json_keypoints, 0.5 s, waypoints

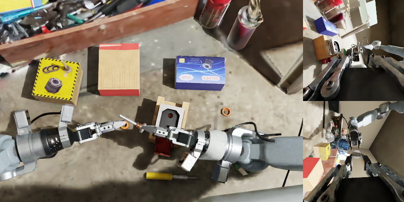R 289 59 246, 32 92 23, -30 -13 95, 25. L 307 119 258, 15 -99 -8, -29 -12 95, 30. Camera 110 67 1177, 26 -3 -97, -13 -99 0
{"right": {"points": [250.7, -52.0, 218.5, 295.3, 61.5, 224.5, 281.9, 55.6, 267.2]}, "left": {"points": [288.9, 237.4, 268.1, 299.3, 116.0, 281.5, 313.8, 122.2, 234.4]}}

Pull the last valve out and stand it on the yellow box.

{"right": {"points": [250.6, -52.0, 218.7, 291.5, 59.9, 236.4, 285.6, 57.2, 255.3]}, "left": {"points": [293.3, 220.7, 267.8, 304.0, 99.5, 279.6, 317.6, 105.3, 235.8]}}
